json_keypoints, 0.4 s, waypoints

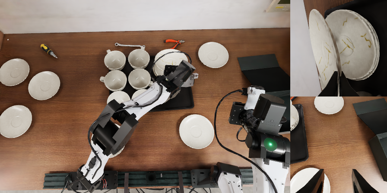R 242 -305 241, 65 -15 -74, -18 -98 4, 36. L 450 -88 110, 70 -8 -71, -70 5 -71, 3. Camera 31 24 920, 35 1 -94, -2 -100 -1
{"right": {"points": [163.9, -287.0, 330.4, 246.9, -277.6, 239.9, 236.9, -332.2, 242.1]}, "left": {"points": [365.3, -79.1, 194.7, 441.6, -87.8, 101.8, 458.1, -89.1, 118.3]}}

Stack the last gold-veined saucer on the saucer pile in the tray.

{"right": {"points": [163.8, -287.0, 330.3, 246.8, -277.5, 239.8, 236.8, -332.3, 242.0]}, "left": {"points": [368.1, -81.5, 176.6, 443.2, -87.0, 82.6, 457.7, -88.4, 96.4]}}
